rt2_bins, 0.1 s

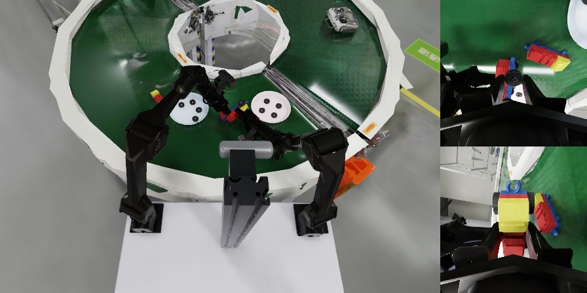R 404 -36 105, 72 66 -20, 2 -31 -95, 31. L 400 18 130, 13 -43 -89, 80 57 -16, 27. Camera -191 30 936, 47 0 -88, 3 -100 1

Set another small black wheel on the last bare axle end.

0 128 129 128 128 128 129 211 128 128 127 128 128 128 209
